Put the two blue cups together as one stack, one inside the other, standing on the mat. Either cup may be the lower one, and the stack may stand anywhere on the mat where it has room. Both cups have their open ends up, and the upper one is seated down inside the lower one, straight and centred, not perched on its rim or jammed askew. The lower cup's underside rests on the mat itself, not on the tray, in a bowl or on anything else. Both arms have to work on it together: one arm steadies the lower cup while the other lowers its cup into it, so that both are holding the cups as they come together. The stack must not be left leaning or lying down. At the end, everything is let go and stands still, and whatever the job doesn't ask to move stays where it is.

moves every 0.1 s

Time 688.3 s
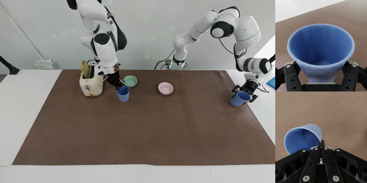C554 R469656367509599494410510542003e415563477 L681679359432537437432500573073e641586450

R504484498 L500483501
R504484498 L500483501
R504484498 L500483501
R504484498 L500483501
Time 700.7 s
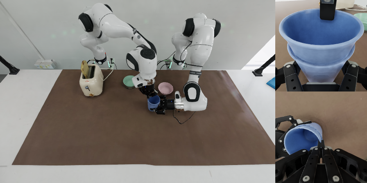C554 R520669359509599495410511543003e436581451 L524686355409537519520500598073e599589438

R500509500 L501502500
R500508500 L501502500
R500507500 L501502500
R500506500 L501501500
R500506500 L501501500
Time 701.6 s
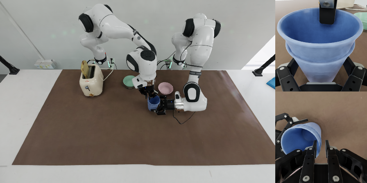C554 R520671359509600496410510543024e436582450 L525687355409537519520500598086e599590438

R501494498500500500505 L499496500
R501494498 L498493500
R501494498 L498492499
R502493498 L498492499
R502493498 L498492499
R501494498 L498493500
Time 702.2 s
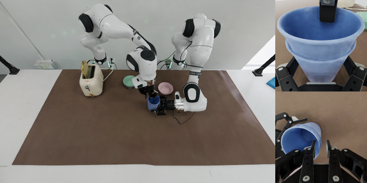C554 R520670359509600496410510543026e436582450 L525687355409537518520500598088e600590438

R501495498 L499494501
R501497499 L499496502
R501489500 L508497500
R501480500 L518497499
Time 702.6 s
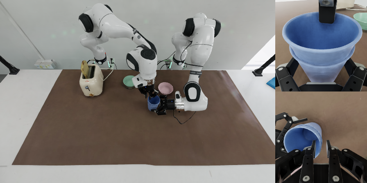C554 R520668359509600496410510543026e436581450 L525685355409537518520501598088e600589438

R500469501 L530496496
R498461503 L540493494
R494457508 L545487494
R491455512 L546482494
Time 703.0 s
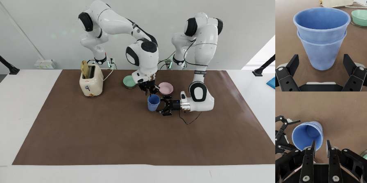C554 R519657359508600496410509543026e435580452 L535684352409539517519502598088e603588439

R487457518 L543475494
R484459523 L539470494
R481462527 L536466495503500501500
R479465531 L534465495503500501500
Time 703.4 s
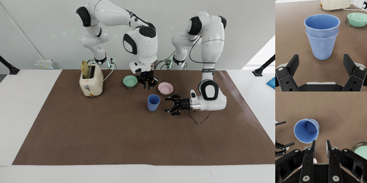C554 R515644362507600494410509543026e433575457 L546676350409538517519502598088e607586440

R484478527502500498500 L524475498
R489490522502500497500 L515486500
R495500516503500496500 L507495502
R498505513503500496500 L502500503503502501500
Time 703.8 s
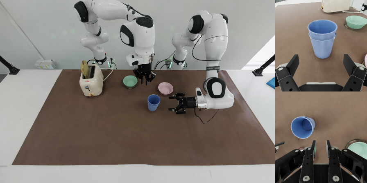C554 R512639366506600494410508543026e430572461 L551671349409538516519502598088e609585442

R500506510503500496500 L502501503503502501500
R502504509502500496500 L502501502503501501500
R501501507501500496500 L502501500
R501499505 L503502499
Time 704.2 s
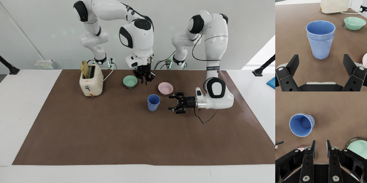C554 R512641368509600496410509543026e429571462 L551670350409538518519500598088e609585442

R500498503 L503502498
R500499501 L502502498
L501501498
hold
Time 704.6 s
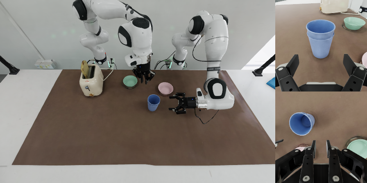C554 R512640369510599496410511543026e428570463 L552671350409537518519499598088e609585441

R501501498
R501501498
R501500498
R501500498
R501500498
R501500498
R502500499
R502500499
R502500499
R502500499
R502500499
R502500499
R502500499
R502500499
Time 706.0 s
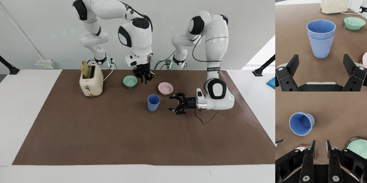C554 R512640369510599496410511543026e428570463 L552671350409537518520499598088e609586441

hold
hold
hold
hold
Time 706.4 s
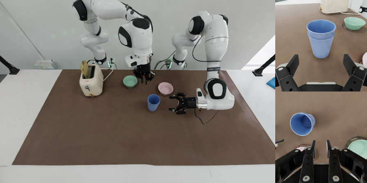C554 R512640368510599496410511543026e428571463 L552671350409537518520499598088e609586441

hold
hold
hold
hold
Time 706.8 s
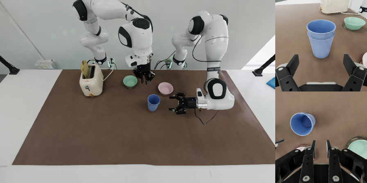C554 R512640368510599496410511543026e429571463 L552671350409537518520499598088e609586441

hold
hold
hold
hold
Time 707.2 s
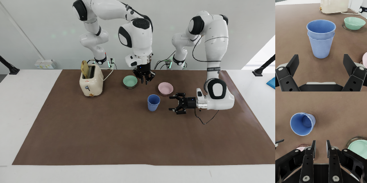C554 R512640368510599496410511543026e429571463 L552671350409537518520499598088e609586441

done
